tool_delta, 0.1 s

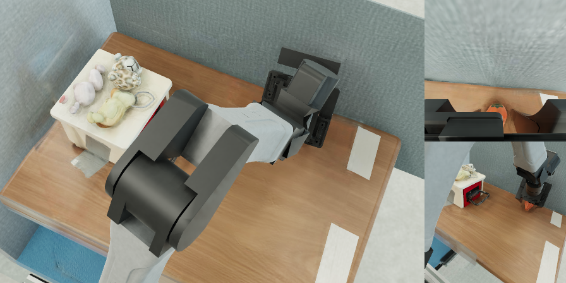R 143 828 477, 25 69 68, 94 0 -34, 66. Camera 846, 0 88 47, 100 0 0

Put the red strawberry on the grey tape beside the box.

R500500500500500500495
